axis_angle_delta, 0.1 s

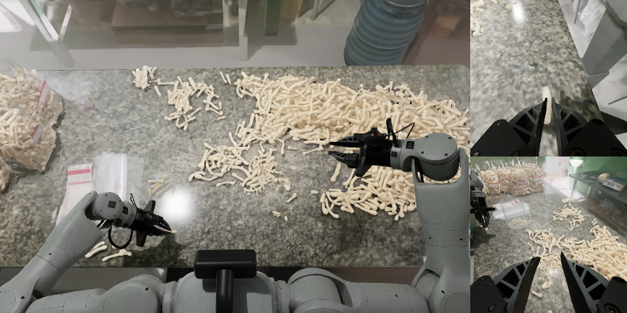R 398 -294 371, 38 75 -54, 89 -45 0, 33. L 235 208 93, -9 -61 -79, -99 15 0, 10. Camera -23 -37 1195, 44 2 -90, 0 -100 -2

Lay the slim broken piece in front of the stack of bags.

right position: 0.0 0.0 0.0; gripper: 3.3
left position: 0.0 1.4 -0.4; rotation: 0.07 -0.11 0.99 0.2; gripper: 0.7
